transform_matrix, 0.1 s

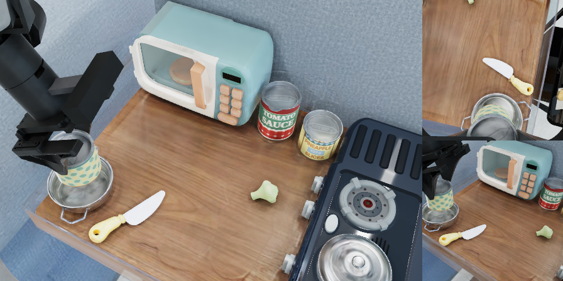R 247 133 99, 9 -41 -91, -98 -21 0, 63. Camera 18 -218 623, 52 28 -81, 47 -88 0
matrix: 0.187 -0.978 0.091 0.247 -0.888 -0.208 -0.411 0.133 0.421 -0.004 -0.907 0.099; gripper: 0.063

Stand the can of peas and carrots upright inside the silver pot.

matrix: 0.192 -0.978 0.077 0.242 -0.888 -0.207 -0.411 0.133 0.418 0.010 -0.908 0.097; gripper: 0.023
